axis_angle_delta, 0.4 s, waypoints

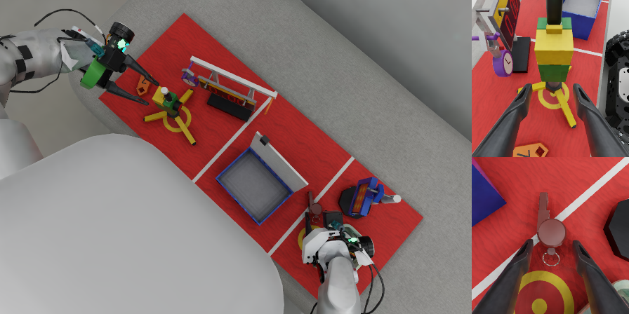R 284 -141 29, 46 54 -70, 76 -65 -1, 39. L 217 267 135, 26 -84 -48, -96 -29 0, 41. Camera 168 -14 795, 11 11 -99, 69 -72 0

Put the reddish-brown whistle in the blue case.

right position: 0.7 0.9 -1.1; rotation: -0.96 -0.19 0.20 0.7; gripper: 0.0
left position: 0.0 0.0 0.0; rotation: -0.86 -0.25 -0.44 0.1; gripper: 4.1
